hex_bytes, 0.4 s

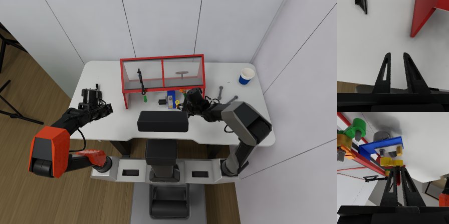R 41 789 469, -54 68 49, -18 48 -86, 7. L -324 768 442, 1 78 62, 97 -17 19, 21. Camera 892, -1 87 48, 100 2 0

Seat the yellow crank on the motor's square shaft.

71F7A38DC8135FB815FFF800800800800800800CC3
